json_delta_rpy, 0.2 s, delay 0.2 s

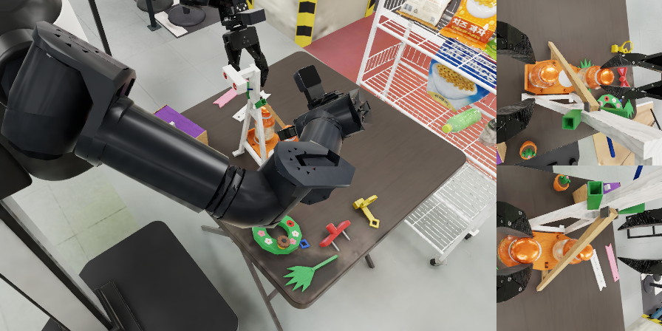R 508 -142 54, 9 63 -77, 99 -14 0, 37. L 519 21 96, -7 -50 -86, -99 14 0, 56. Camera -38 -644 820, 39 49 -78, 78 -63 0

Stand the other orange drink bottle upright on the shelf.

{"right": {"position": {"x": -0.8, "y": 1.6, "z": -0.3}, "grip": 0.00}}
